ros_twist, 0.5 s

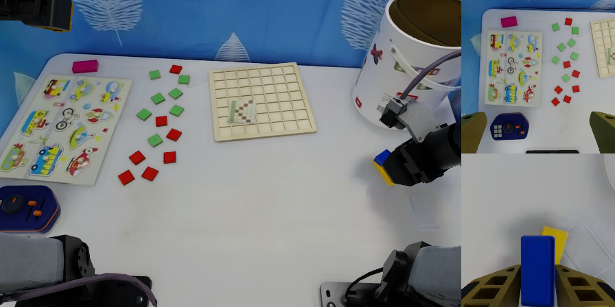R 226 -278 49, 28 26 -92, 59 -81 -5, 27. L 269 271 300, 45 0 -89, -1 -100 -1, 94. Camera -81 -12 539, 55 4 -83, 4 -100 -3

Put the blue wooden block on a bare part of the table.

right_twist: {linear: {x: -0.006, y: 0.119, z: 0.036}, angular: {x: 0.00, y: 0.00, z: 0.51}}
right_gripper: {position: 0.014}
left_twist: {linear: {x: 0.000, y: 0.000, z: 0.000}, angular: {x: 0.00, y: 0.00, z: 0.00}}
left_gripper: {position: 0.094}
